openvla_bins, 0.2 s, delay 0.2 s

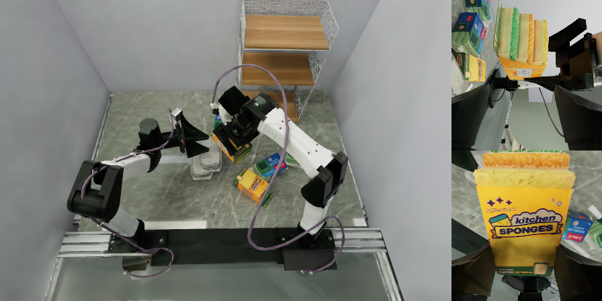R 41 -15 847, -25 26 93, 73 -58 35, 67. L -74 -29 865, 96 -20 19, 8 -47 -88, 85. Camera 951, 1 -51 -86

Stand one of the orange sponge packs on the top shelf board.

128 128 128 128 128 128 150 145 124 131 129 128 131 255
